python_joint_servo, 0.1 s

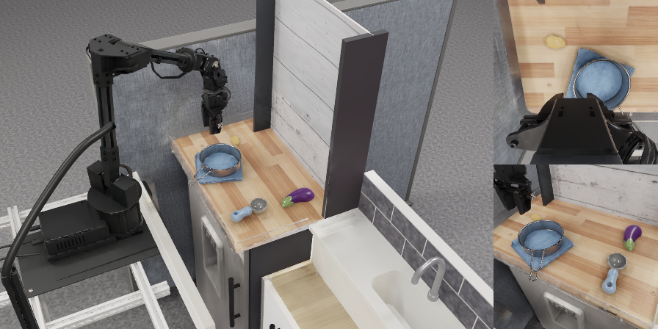R joints 28 6 23 0 61 26, 258 138 93, -1 0 -100, 2 -100 0, 32. Camera -105 -869 858, 32 70 -64, 91 -41 0
arm.servo_j([0.492, 0.104, 0.409, 0.000, 1.067, 0.462])
arm.gripper.move(0.032)

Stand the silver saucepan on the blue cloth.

arm.servo_j([0.491, 0.095, 0.399, 0.001, 1.078, 0.459])
arm.gripper.move(0.033)
